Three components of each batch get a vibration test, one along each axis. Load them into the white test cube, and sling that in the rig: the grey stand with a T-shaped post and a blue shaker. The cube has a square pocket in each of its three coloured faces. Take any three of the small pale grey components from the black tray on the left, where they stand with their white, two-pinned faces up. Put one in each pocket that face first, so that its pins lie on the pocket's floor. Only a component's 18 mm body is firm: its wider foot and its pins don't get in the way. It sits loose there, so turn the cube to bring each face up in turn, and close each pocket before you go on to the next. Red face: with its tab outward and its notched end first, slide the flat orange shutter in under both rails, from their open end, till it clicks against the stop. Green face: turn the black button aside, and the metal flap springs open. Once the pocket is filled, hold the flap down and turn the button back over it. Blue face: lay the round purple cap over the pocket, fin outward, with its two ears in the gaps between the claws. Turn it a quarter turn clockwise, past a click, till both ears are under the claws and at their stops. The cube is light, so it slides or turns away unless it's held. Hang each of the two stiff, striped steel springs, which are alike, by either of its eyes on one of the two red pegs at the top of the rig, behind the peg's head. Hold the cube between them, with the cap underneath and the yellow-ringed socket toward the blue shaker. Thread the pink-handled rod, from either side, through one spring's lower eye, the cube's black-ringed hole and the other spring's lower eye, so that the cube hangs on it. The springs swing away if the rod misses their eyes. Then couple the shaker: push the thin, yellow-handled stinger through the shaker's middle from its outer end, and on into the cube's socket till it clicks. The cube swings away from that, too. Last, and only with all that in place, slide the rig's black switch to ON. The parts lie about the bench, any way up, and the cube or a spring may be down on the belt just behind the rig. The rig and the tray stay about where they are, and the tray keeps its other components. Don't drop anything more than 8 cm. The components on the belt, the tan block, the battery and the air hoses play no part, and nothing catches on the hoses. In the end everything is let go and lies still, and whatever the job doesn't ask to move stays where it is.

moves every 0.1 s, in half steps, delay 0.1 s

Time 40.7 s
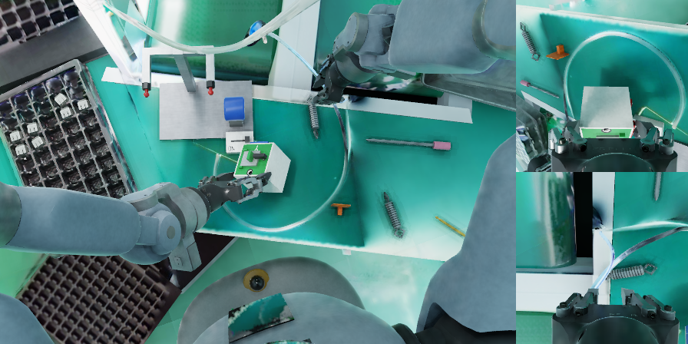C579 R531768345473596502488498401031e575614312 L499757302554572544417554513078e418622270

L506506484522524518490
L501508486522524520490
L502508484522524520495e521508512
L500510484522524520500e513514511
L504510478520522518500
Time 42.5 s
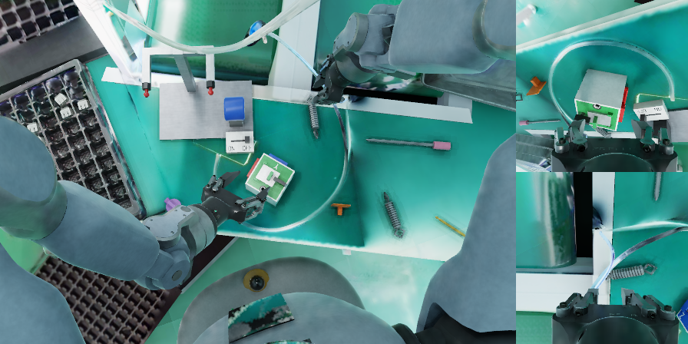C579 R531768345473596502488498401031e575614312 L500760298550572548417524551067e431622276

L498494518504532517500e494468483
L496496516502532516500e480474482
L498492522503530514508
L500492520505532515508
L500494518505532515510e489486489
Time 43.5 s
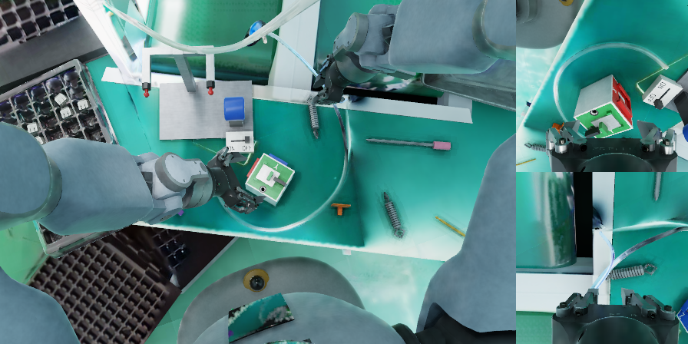C579 R531768345473596502488498401031e575614312 L499759300551585515463506593085e434611272

L502494518503532506508
L505496515504534504506
L498496518504534504509e488514503
L496496520501534506506e476520502
L502496518502532502508
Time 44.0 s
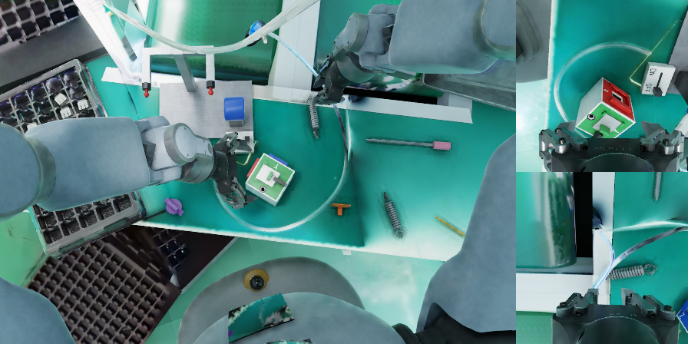C579 R531768345473596502488498401031e575614312 L499759301548587501492504600095e431613272

L504496519502534500506
L501498514502534502505e489526509
L498500518502534502500e479534508
L504496517500534498500
L504496519500534496500
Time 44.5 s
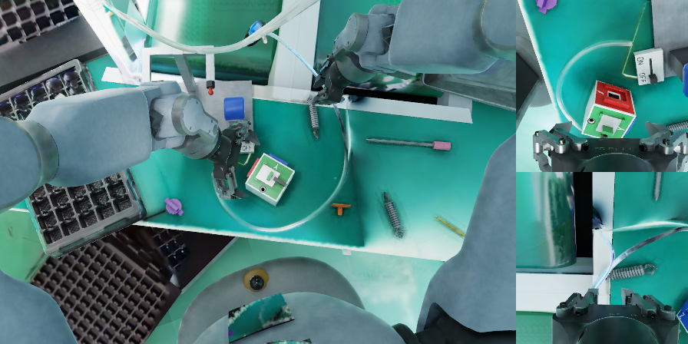C579 R531768345473596502488498401031e575614312 L500758303545588485525504597103e429619275

L502498518500534496500e489540511
L500500518502534496500e481548510
L504498517500520496500
L503496512500510498500
L501498508502506498500e482520498
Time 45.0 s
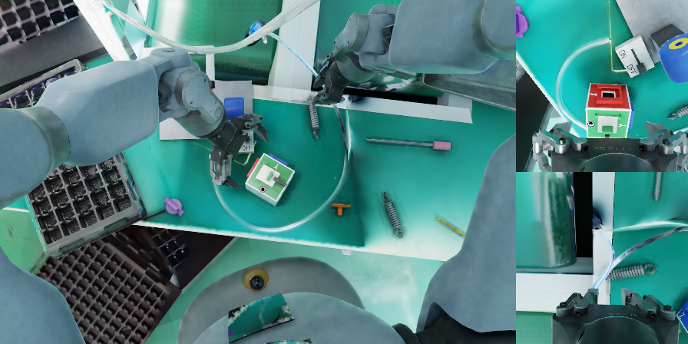C579 R531768345473596502488498401031e575614312 L500758305541587473550503586103e429626277

L501500506e480518498
hold
hold
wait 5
L506516497
L513530493
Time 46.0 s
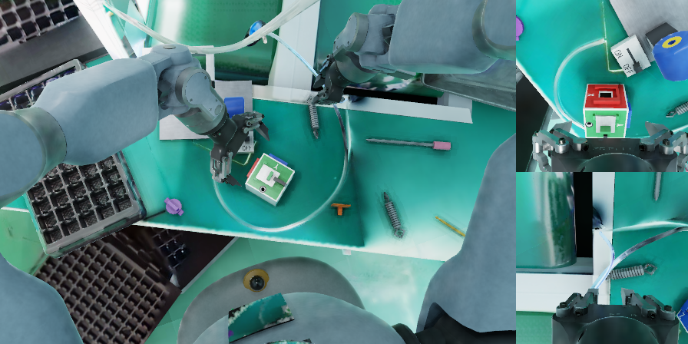C579 R531768345473596502488498401031e575614312 L501758306541587473552502585103e427629277

L513530489e483544504
L509526493e472548499
L515520495
L513516495
L508512499e480536496
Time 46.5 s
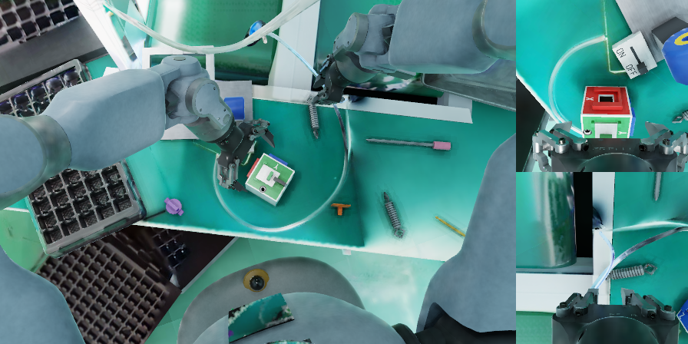C579 R531768345473596502488498401031e575614312 L504765304541587472552502585103e424638278

L504510498e471540493
L508508497
L508508497
L506510499e486528495
L506510497e481536494
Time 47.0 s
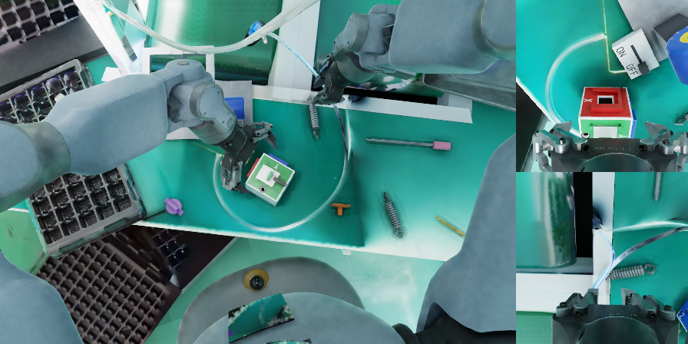C579 R531768345473596502488498401031e575614312 L505768304541587473552502585103e421643277

L506506497
L504500498500500498465
L500500502500500500465
L500500500500500500474
L502500500500500500489
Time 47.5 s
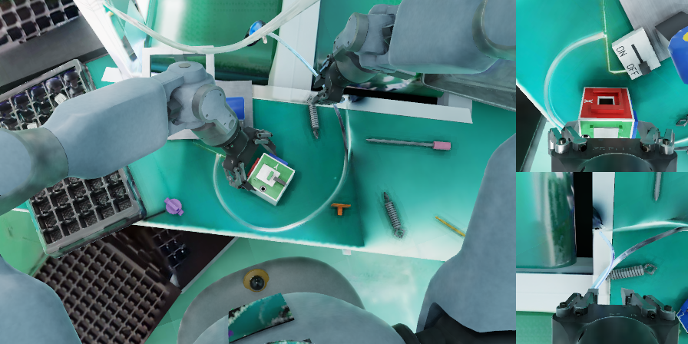C579 R531768345473596502488498401031e575613311 L505769303541587472552502585079e419648277

L502500500500500500489
L502500500500500500489
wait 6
R489476469498508496500
R478452439495516491500
R467450426493512491500
R469460430495510491500
R476470439497510492500
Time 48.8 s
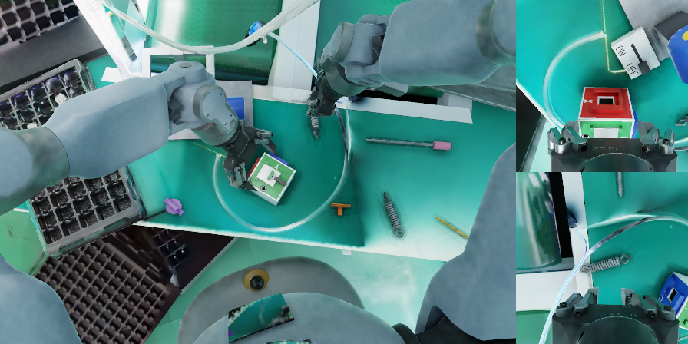C579 R527759333480598501476496403031e573605307 L505769304541587473552502585079e419648277

R474472437497510492494
R475474433495512489494
R476478437495512491495
R476482439497512492500
R475486433497512490500
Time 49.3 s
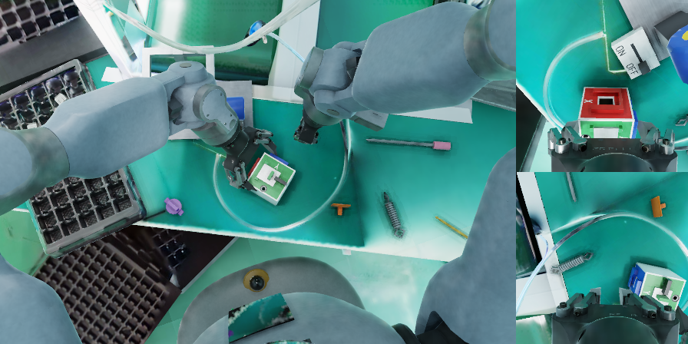C579 R521753318489599500462496408025e568599304 L505769304541587473552502585079e419648277

R475486435497510492500
R480494444499510492500
R485500452499508492500
R486502456499504494500e491510509
R489502467498504496500e503514510
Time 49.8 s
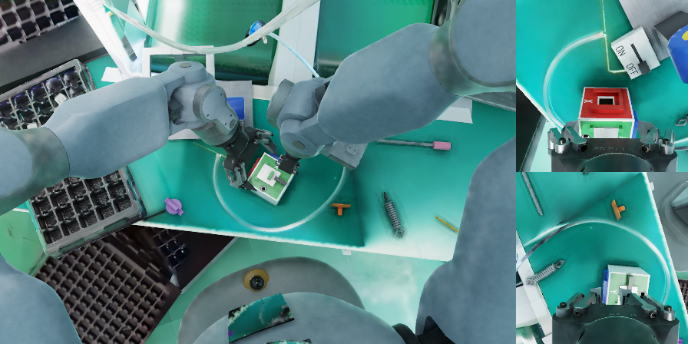C579 R516752305496600500453498412025e560597303 L505769304541587473552502585079e419648277

R489502469496506498500
R492500477
R493500485500500498500
R495502485500502498500e507514511
R493502485500502498500e511518513
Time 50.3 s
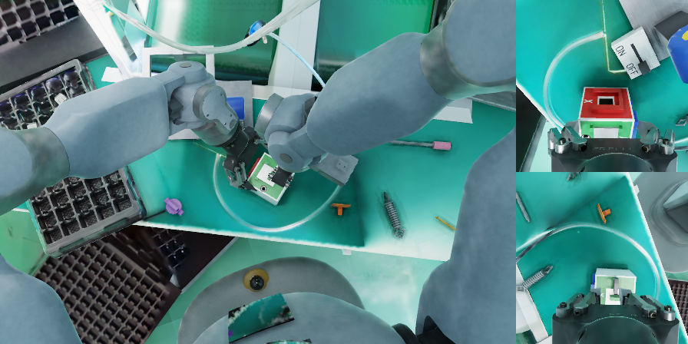C579 R514752300498600499450498414025e559599304 L505769304541587473552502585079e419648277

R494502479498502498500
R494502481498502498500
R495502487
R498502496e507510507
R498500498e511510507
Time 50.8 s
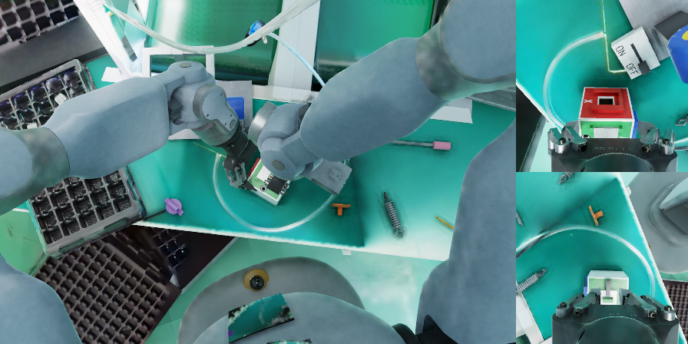C579 R513752297499600498448498414025e560601306 L505769304541587473552502585079e419648277

hold
hold
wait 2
R500514500
R500526502
R499528506500502498500
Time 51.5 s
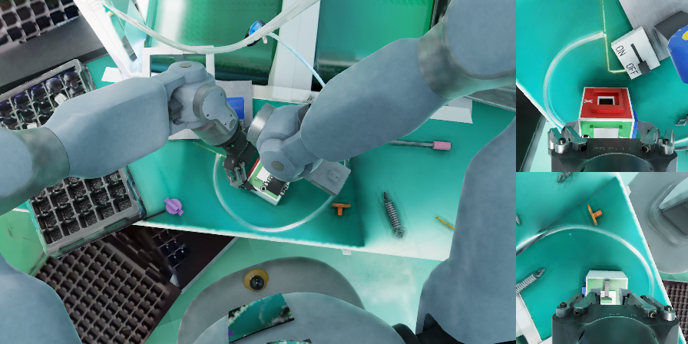C579 R513754297499600498448498414025e561603307 L505769304541587473552502585079e419648277

R501522506
R501518506e511528515
R502512504e517526514
R498510500
R498512502
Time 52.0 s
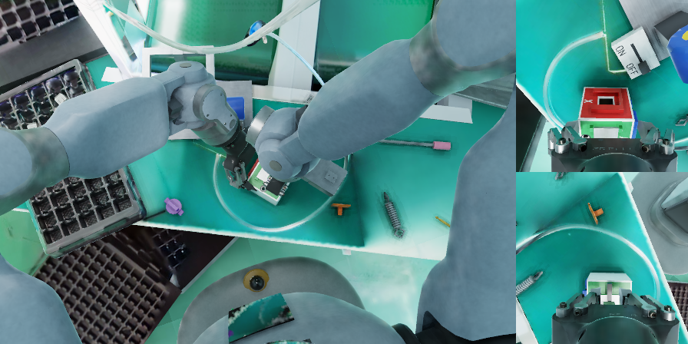C579 R513759298500600498448498415025e561609311 L505769304541587473552502585079e419648277

R498514504
R500512504
R500508502502500500475e507514507
R502504502502500500475e508510505
R498500498500500500486
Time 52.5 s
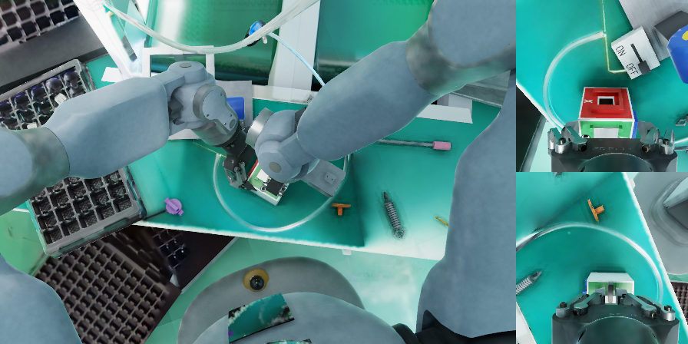C579 R513761298500600499447499415010e561612312 L505769304542587473552502585079e419648277

R500500500500500500494
R500500500500500500494
R500500500500500500494
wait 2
R500500500500528500494
R500500500500556500494
R500500502500564500494
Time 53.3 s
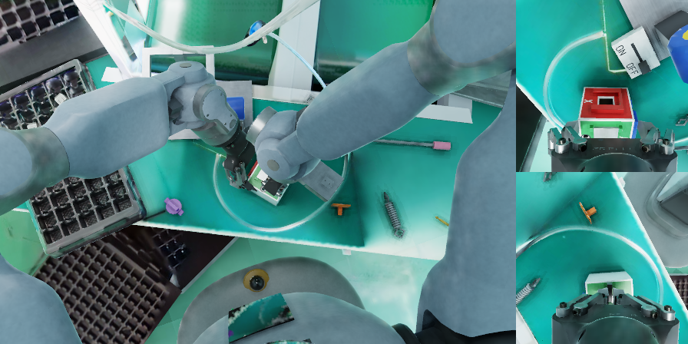C579 R513761298499600499430499428007e562613313 L506769303542587472552502585079e419648277

R500500502500564500494
R500500502500564500494
R500500502500564500494
R500500502500564498494
R500500502502564498494
